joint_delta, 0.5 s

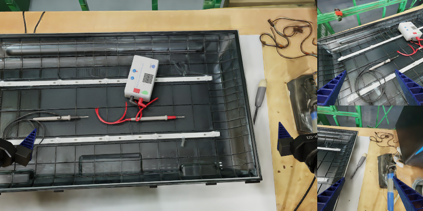R joints 1 -48 -12 -127 -50 61 -86, 434 -321 161, 77 21 -60, 26 -96 0, 103. L joints 24 37 28 -141 55 59 97, 351 333 177, 80 -18 -57, -26 -97 -5, 103. Camera 142 -21 1063, 31 4 -95, 11 -99 0

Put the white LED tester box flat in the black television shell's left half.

L378471368483322594383500
